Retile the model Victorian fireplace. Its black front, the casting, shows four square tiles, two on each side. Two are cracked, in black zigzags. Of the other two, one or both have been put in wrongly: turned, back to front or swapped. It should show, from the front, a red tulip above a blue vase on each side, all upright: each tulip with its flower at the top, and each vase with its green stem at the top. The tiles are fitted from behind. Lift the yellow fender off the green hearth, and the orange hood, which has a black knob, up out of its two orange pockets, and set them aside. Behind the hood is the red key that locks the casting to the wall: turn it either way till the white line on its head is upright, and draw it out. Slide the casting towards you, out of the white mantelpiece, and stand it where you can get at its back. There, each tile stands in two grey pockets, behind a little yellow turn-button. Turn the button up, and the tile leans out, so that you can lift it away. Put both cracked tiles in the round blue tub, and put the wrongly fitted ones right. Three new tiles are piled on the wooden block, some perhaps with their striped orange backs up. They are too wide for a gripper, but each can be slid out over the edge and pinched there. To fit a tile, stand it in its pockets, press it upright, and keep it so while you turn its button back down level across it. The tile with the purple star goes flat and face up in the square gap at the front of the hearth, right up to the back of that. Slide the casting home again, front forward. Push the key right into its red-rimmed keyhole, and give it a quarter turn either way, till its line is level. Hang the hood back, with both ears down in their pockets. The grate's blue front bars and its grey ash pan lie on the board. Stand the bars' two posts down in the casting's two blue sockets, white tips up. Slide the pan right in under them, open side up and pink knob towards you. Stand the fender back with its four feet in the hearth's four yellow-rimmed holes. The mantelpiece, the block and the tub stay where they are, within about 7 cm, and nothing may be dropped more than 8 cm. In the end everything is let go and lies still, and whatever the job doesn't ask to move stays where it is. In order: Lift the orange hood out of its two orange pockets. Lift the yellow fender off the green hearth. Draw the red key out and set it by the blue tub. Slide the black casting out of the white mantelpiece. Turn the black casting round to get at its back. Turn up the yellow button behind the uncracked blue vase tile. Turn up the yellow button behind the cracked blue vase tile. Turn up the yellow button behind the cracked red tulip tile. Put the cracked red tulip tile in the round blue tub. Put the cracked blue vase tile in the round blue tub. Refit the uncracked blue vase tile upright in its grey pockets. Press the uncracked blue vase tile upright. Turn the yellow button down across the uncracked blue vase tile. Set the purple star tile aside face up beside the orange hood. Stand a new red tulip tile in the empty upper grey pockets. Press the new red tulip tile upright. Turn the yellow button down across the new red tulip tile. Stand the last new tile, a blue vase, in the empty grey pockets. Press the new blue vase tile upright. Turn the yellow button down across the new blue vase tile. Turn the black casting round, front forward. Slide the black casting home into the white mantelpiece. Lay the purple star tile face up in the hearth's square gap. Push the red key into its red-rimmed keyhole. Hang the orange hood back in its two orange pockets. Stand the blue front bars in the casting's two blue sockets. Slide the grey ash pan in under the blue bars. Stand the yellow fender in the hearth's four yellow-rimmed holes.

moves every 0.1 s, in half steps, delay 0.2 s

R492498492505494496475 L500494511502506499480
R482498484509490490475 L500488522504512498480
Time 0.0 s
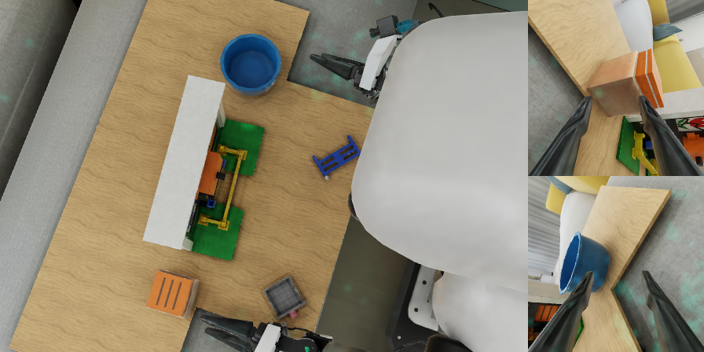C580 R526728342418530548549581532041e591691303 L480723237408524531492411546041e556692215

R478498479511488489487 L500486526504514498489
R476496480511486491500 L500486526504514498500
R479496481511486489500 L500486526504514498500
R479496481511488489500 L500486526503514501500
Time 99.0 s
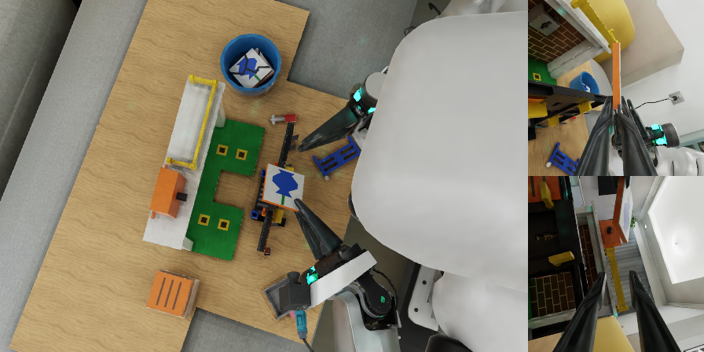C580 R517695296416477451516403518021e579677339 L512689276446500584540412525006e540686198

R499492487497494512500 L495490515508492488495
R499492487497494512500 L496494506504496494495
R498494490496496510500
R498494490498496510500
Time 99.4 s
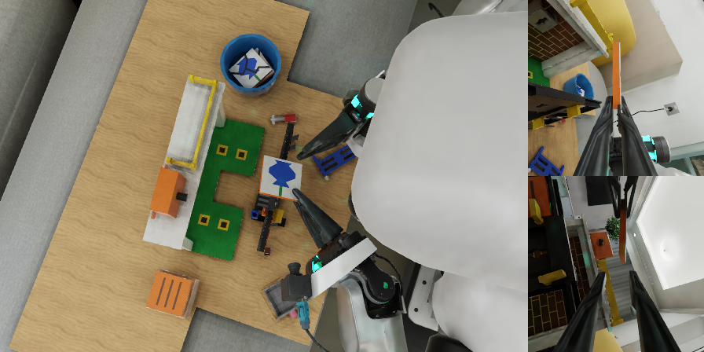C580 R517693293422468447525405521021e581682334 L512687279441501581531408523006e542689202

R498494490497496508500
R500496494
R497498497
R494496496e509510481
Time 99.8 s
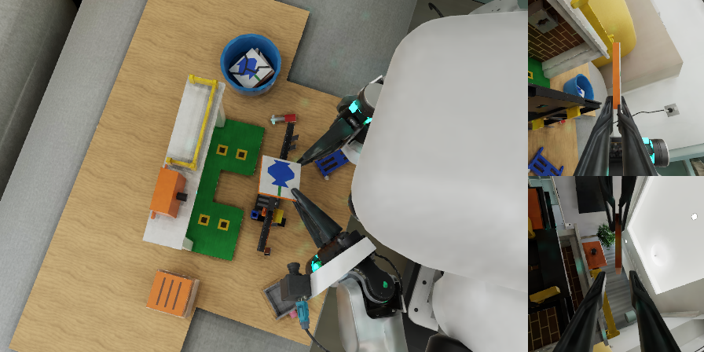C580 R516692290426462445530408524021e582685330 L511687279441501581530408523006e542689203

R492496497e510514476
R495496498
R495496498
R495496498
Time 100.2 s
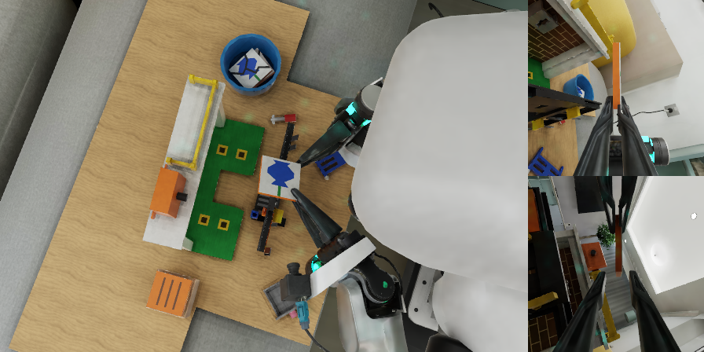C580 R515691289426461445530408524021e583687326 L511687279441501581530408523006e542689203

R494496496e505510481
R494496496e507510475
R497498497
R495496498
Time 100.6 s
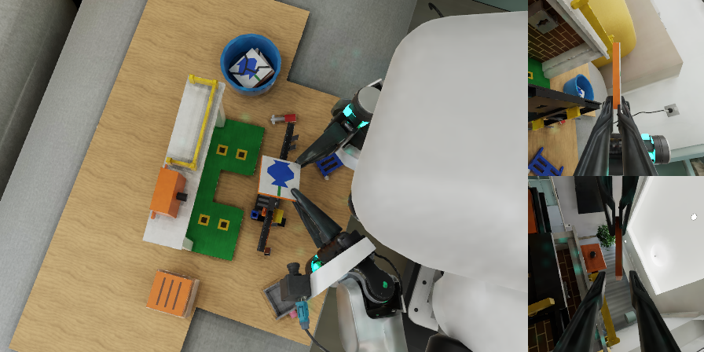C580 R514691289426461445530408524021e583688325 L511687279441501581530408523006e542689203

R495496498
R495496498
R495494498e504508479
R495494498e505510476
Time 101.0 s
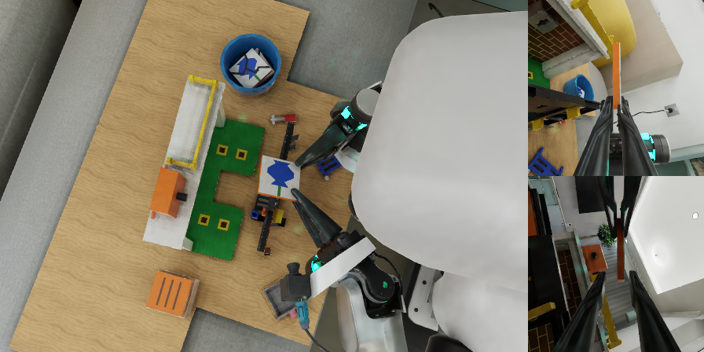C580 R514691288426462445529408525021e583689323 L511687279441501581530408523006e542689203

R496496500
R497496497
hold
hold
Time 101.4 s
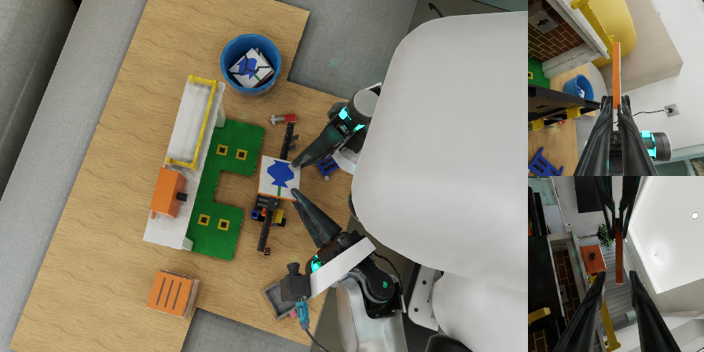C580 R513690288426462445530408524021e584690320 L511687279441501581530408523006e542689203

hold
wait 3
R501500502500500500479
R501500502502502499479
R500500500502502499491
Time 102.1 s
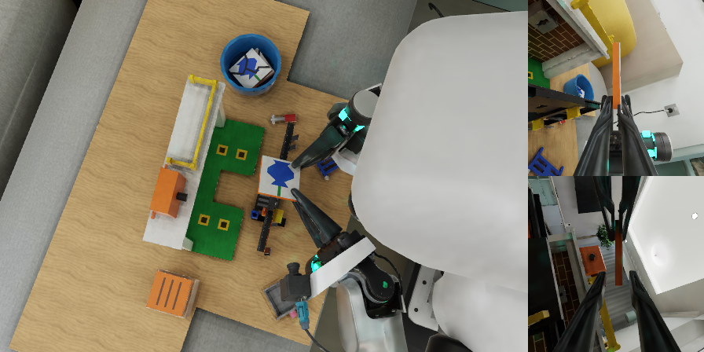C580 R513690287426461445530408525015e584690320 L511687279441501581530408523006e542689203

R500500500500500500495
R501500502500500500495
R501502502500500500495
L501500502500500500517
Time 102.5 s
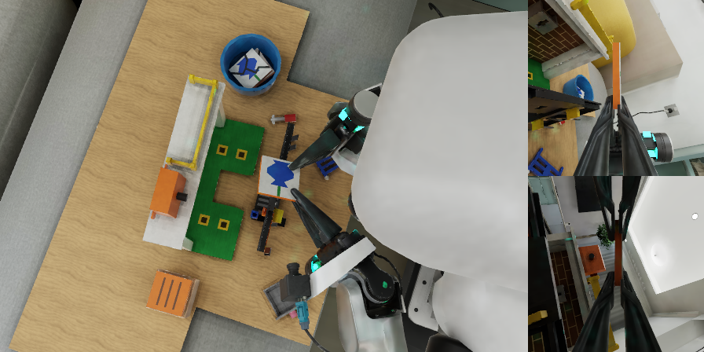C580 R512689287426462445530408524006e584690320 L511687279441501581530408523006e542689203

L501500502500500500517
L500500500500500500513
hold
hold
hold
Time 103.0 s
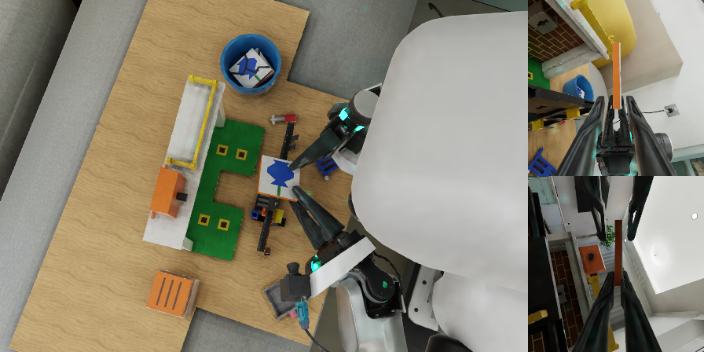C580 R513689287426462445530408524006e584690320 L511687279441501581530408523021e542689202

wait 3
L507500491
L514500481
R498498501496492486495 L514500481499504509500
R496498502495482474495 L510500483498506520500
R498494501495478472495 L502500488495510528500
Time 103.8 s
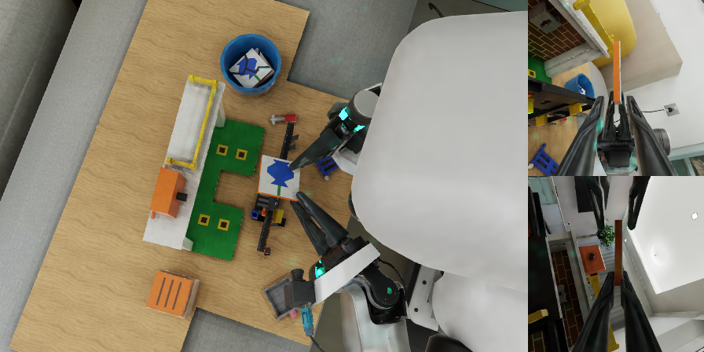C580 R512690288425463445527407525006e584690320 L513687277441500581532408523021e542688200

R498494501495480472495e498492516 L498502494494512533500
R497494499495480472495e495494515 L494502496496512536500
R496494502494480470495 L492502497495512535500
R498494501495480472495 L491500499493512535500
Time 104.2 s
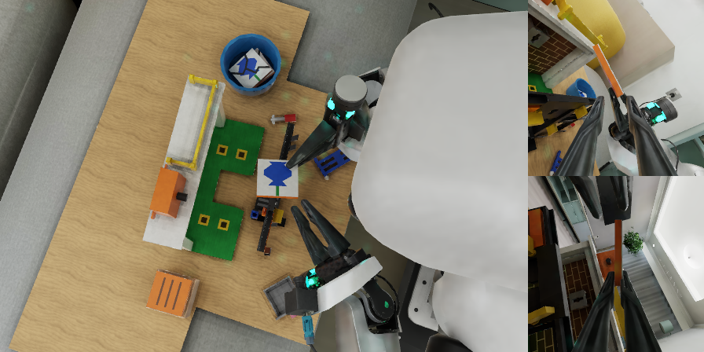C580 R512689288428477435502405531006e583688325 L513686275448490585553418522021e539685197

R498494501495480472495 L491500499494512537500
R496494502495480472495 L493502499494512537500
R496494502495480472495 L493502499495512535500
R496494502495480472495 L493500499495514535500
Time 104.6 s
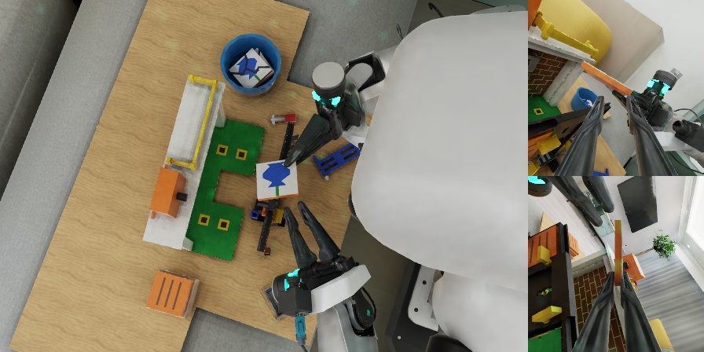C580 R511689288433489427478408534006e581686329 L512686275459482589572434520021e534684196

R496494502495480472495 L491500499495512535500
R496496502495480472495 L491502499495512535500
R496496502495480472495 L493502499494512537500
R496496502494480470495 L492500497494512537500
